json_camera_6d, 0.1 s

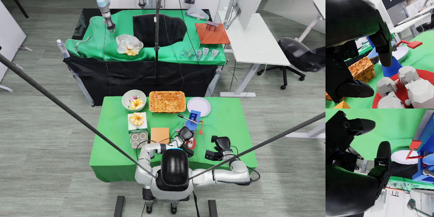R 331 232 1120, -8 29 95, -29 -92 25, 27, tips -3 70 125, 2 104 125, -40 49 63. L 160 198 1203, 1 25 97, -90 43 -11, 43, tips -14 -60 124, -14 -113 123, -51 -47 58. Camera 1265, 1 -53 -85
{"right": {"position": [0.331, 0.232, 1.120], "rotation": [-0.953, 0.257, -0.159, -0.291, -0.922, 0.255], "gripper": 0.027, "thumb": [-0.003, 0.070, 0.125], "index": [0.002, 0.104, 0.125], "middle": [-0.040, 0.049, 0.063]}, "left": {"position": [0.160, 0.198, 1.203], "rotation": [0.444, 0.867, -0.226, -0.896, 0.431, -0.107], "gripper": 0.043, "thumb": [-0.014, -0.060, 0.124], "index": [-0.014, -0.113, 0.123], "middle": [-0.051, -0.047, 0.058]}}

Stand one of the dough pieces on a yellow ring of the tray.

{"right": {"position": [0.331, 0.232, 1.120], "rotation": [-0.953, 0.257, -0.159, -0.291, -0.922, 0.255], "gripper": 0.032, "thumb": [-0.003, 0.070, 0.125], "index": [0.002, 0.104, 0.125], "middle": [-0.040, 0.049, 0.063]}, "left": {"position": [0.159, 0.206, 1.222], "rotation": [0.441, 0.868, -0.228, -0.897, 0.427, -0.109], "gripper": 0.050, "thumb": [-0.014, -0.060, 0.124], "index": [-0.014, -0.113, 0.123], "middle": [-0.051, -0.047, 0.058]}}
